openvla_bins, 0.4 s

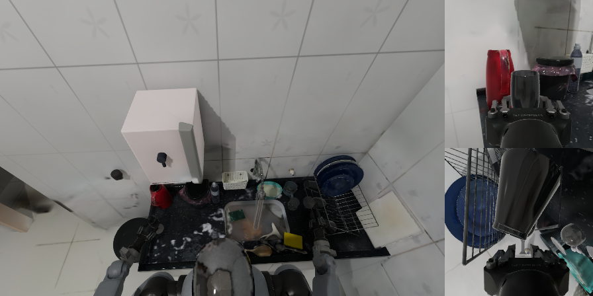R 550 373 1202, 13 -70 70, -58 53 63, 30. L -405 442 1210, 39 -61 69, 92 28 -27, 55. Camera 1326, -2 -64 -77

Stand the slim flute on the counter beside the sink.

128 128 128 128 128 128 78 128 129 128 128 128 128 35
